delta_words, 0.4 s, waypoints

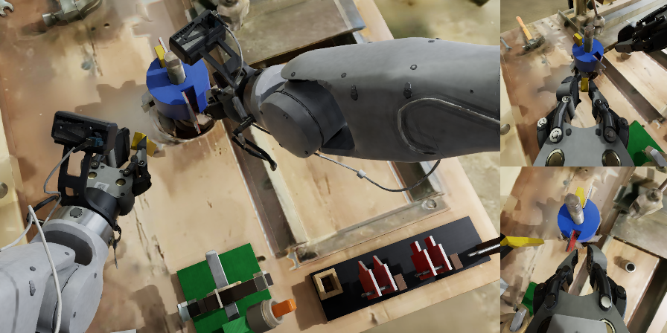R -51 638 334, -50 74 45, 71 5 71, 15. L -165 627 245, 22 43 88, 97 -2 -23, 12. Camera 798, 0 95 32, 100 0 0

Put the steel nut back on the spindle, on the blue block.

R right 45 down 25 away 51 tipaway 9 ccw 20 tipleft 10 open 1 L right 45 up 59 away 51 tipnear 6 ccw 22 close 12
